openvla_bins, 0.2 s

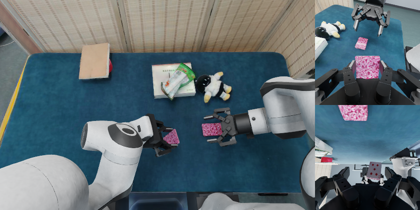R 198 96 750, -88 22 43, 5 93 -37, 81. L 52 124 721, 76 13 64, 25 85 -47, 53. Camera 871, -2 -37 -93

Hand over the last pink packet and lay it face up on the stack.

117 130 123 126 110 135 244 128 123 122 135 154 124 115
